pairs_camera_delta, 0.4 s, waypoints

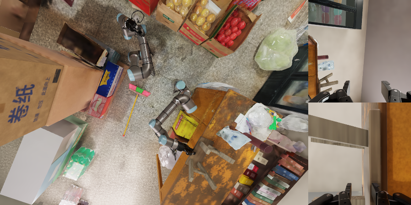R 340 428 969, 90 40 16, -7 -23 97, 40. L -94 -530 840, 63 66 -42, -43 -15 -89, 60. Camera 1644, 6 22 -97

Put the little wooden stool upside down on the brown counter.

R: position x=+25 y=+9 z=+3 rotation rx=-0.1 ry=-0.1 rz=+0.0 grip=+1 | L: position x=+0 y=+0 z=+0 grip=+1
